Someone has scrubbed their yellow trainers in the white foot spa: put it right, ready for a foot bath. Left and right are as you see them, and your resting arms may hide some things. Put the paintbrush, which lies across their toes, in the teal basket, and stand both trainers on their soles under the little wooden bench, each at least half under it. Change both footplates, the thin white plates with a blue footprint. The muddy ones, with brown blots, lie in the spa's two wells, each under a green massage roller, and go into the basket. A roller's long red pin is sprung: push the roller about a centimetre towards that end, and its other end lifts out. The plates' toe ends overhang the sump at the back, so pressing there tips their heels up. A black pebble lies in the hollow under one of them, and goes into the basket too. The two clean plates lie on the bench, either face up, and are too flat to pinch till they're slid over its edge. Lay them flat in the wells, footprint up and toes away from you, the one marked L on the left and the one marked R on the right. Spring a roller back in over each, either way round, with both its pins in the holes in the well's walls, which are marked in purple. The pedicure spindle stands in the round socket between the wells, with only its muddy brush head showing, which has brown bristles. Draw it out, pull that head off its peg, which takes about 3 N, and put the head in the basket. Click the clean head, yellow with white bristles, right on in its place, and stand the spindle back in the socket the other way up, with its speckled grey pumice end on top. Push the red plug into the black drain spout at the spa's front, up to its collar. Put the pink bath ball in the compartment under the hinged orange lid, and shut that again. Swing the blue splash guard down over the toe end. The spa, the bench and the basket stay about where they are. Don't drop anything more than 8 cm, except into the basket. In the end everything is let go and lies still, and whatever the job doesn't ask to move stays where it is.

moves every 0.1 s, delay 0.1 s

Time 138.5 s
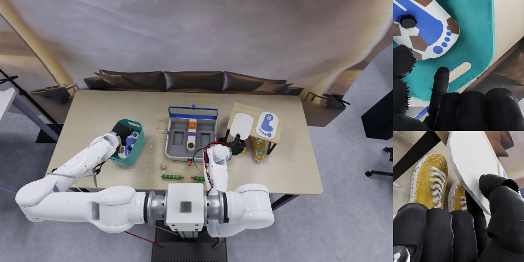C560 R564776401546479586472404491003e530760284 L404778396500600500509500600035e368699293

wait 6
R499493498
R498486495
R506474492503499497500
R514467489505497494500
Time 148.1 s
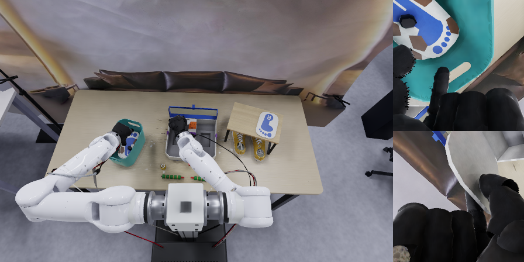C560 R476768414489587548515549414003e550760308 L403777396500600500509500600035e367699293

R493502503
R492502503499501500500e495497508
R493503504498501500500e496497508
R494501503
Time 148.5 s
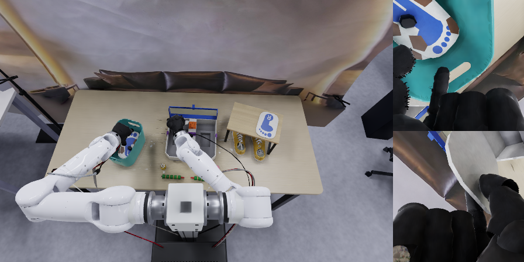C560 R473769415490588546514547413003e548760310 L403777396500600500509500600035e367699293

R497500502
hold
hold
hold
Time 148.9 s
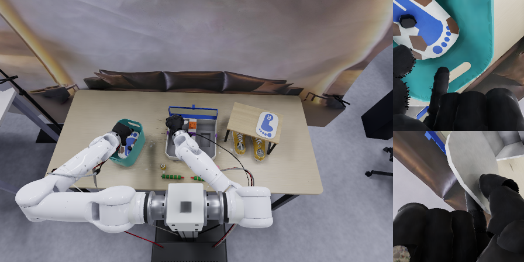C560 R472770415490589545514546412003e547759311 L403777396500600500509500600035e367699293

hold
R499506503
R499513505501501500500
R500522506
R500527505
R501528503
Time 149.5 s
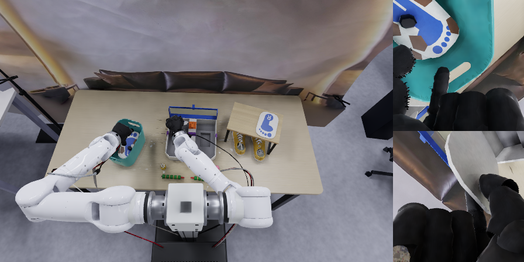C560 R472775417490588546513547413003e546759311 L403777396500600500509500600035e367699293

R501527502
R500523500
R500520498
R499518490
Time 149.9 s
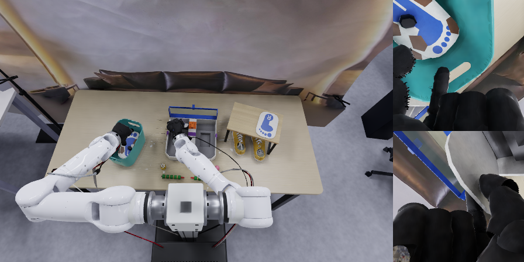C560 R472784419490588546513547413003e546760311 L403777396500600500509500600035e367699293

R499520484
R499523480
R500525481
R500530480
